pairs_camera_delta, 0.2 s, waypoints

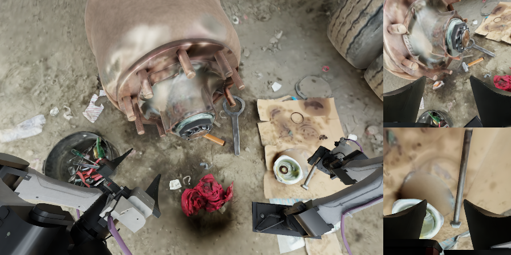R 625 177 892, 28 -14 95, 85 50 -18, 72. L -110 87 409, 56 -67 48, 67 72 21, 87. Camera 1042, -4 -34 -94

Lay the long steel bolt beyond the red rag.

R: position x=+9 y=+28 z=-14 rotation rx=-2.9 ry=+1.7 rz=+4.5 grip=+1 | L: position x=+0 y=+0 z=+0 rotation rx=+0.3 ry=-0.8 rz=+0.4
